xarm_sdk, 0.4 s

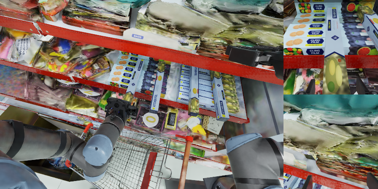R 374 -313 1450, 85 2 -53, 0 -100 -3, 87. L 429 -3 1086, 77 -29 -57, -35 -94 0, 68. Camera 130 -12 1675, 50 -10 -86, -11 -99 5
right.set_servo_cartesian([373.5, -312.7, 1450.0, -176.4, -58.0, -2.9])
right.set_gripper_position(847)
left.set_servo_cartesian([428.9, -3.2, 1086.2, 179.9, -55.2, -20.7])
left.set_gripper_position(664)

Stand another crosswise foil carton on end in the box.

left.set_servo_cartesian([430.9, -3.4, 1084.1, 179.9, -55.3, -20.6])
left.set_gripper_position(620)
